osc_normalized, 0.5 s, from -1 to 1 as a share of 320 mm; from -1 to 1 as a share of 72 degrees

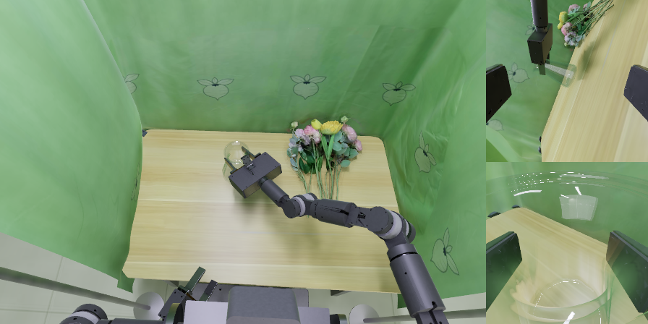R 588 77 139, 72 60 -35, 64 -77 0, 66. L 173 141 124, 88 -46 -8, -26 -35 -90, 86. Camera 39 35 1246, 43 1 -90, 5 -100 1

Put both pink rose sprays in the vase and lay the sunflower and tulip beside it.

[0.001, 0.000, -0.012, 0.001, -0.004, 0.000, -0.99, 0.000, 0.000, 0.000, 0.000, 0.000, 0.000, -1.00]
